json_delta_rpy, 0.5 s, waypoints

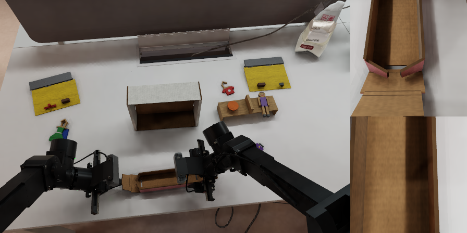R 371 -48 12, 0 56 -83, 100 2 1, 53. L 362 150 35, 3 -76 -65, -100 -4 0, 0. Camera 155 7 756, 50 -3 -87, -8 -100 0

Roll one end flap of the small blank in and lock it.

{"right": {"position": {"x": -4.8, "y": 3.9, "z": -1.0}, "rotation": {"roll": 0.4, "pitch": 0.1, "yaw": 1.4}, "grip": 0.13}, "left": {"position": {"x": 1.5, "y": -38.7, "z": 13.4}, "rotation": {"roll": 0.1, "pitch": 0.4, "yaw": 0.5}}}
